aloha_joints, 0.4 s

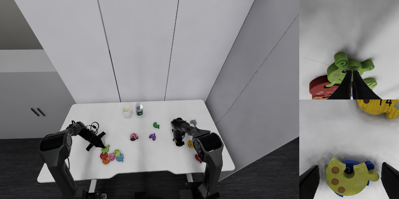R joints 17 113 -65 -12 53 109, 329 -251 23, 2 -20 -98, -100 -8 0, 76. L joints 13 117 -65 -31 65 -9, 303 269 27, -19 -51 -84, 67 -69 27, 0. Camera -81 -15 880, 69 -4 -72, -5 -100 1
[0.226, 2.046, -1.131, -0.540, 1.133, -0.158, 0.00, 0.297, 1.973, -1.137, -0.215, 0.921, 1.897, 0.76]

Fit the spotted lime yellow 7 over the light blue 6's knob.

[0.224, 2.050, -1.124, -0.530, 1.119, -0.159, 0.00, 0.298, 1.975, -1.143, -0.216, 0.929, 1.884, 0.58]
